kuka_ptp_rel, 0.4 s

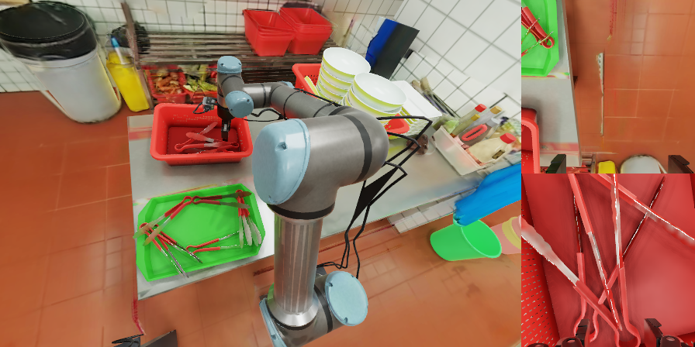R joints 90 -57 83 -115 -90 110, 683 -167 102, 0 0 -100, 94 -35 0, 51. L joints 73 -126 111 -102 -82 -16, 373 362 435, 47 0 -88, -1 100 -1, 87. Camera 82 0 776, 47 -31 -83, -32 -93 17

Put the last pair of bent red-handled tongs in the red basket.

R: PTP_REL {A1 -0.06, A2 -1.42, A3 -0.83, A4 2.39, A5 0.00, A6 -0.06}
R: GRIP(57.2)
L: GRIP(87.4)
